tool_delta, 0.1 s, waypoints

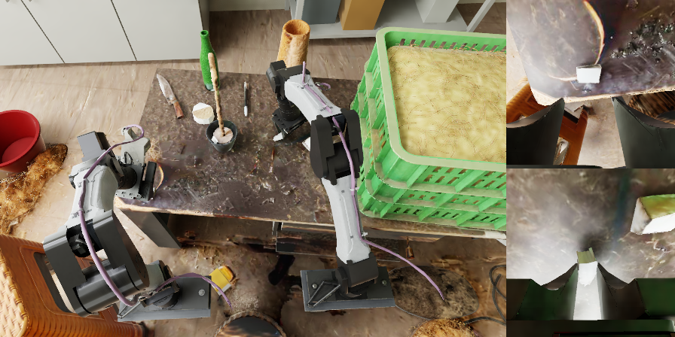R 100 827 578, 21 97 13, 52 0 -85, 23. L -310 786 357, 11 89 44, 98 -1 -21, 62. Camera 850, 0 88 48, 100 0 0

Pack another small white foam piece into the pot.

R470496434511484521485 L500500500500500500501
